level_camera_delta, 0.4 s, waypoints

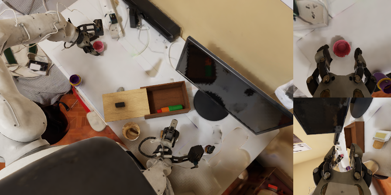R 100 844 130, 36 45 82, -7 89 -46, 48. L -243 1005 541, 49 86 10, 22 0 -98, 74. Camera 1041, 0 96 27, 100 0 0

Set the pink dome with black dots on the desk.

R500500500500500500501 L506511503500500500499
